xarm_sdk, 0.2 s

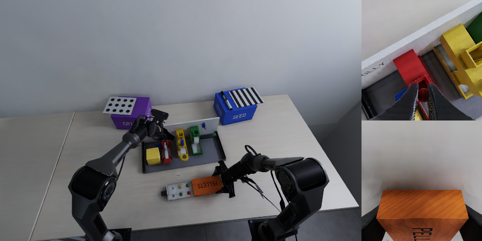R 208 -141 17, -5 50 -86, -100 -10 0, 72. L 413 98 149, 42 -20 -89, -44 -90 0, 12. Camera -77 17 874, 62 -1 -79, -6 -100 -3
right.set_servo_cartesian([207.8, -140.5, 16.6, -179.7, 30.5, -84.3])
right.set_gripper_position(609)
left.set_servo_cartesian([412.6, 98.0, 149.1, -179.9, -27.6, -26.0])
left.set_gripper_position(105)

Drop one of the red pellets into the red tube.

right.set_servo_cartesian([211.3, -141.6, 16.6, -179.9, 30.4, -86.6])
right.set_gripper_position(365)
left.set_servo_cartesian([416.5, 97.1, 133.6, -179.7, -28.5, -26.6])
left.set_gripper_position(67)
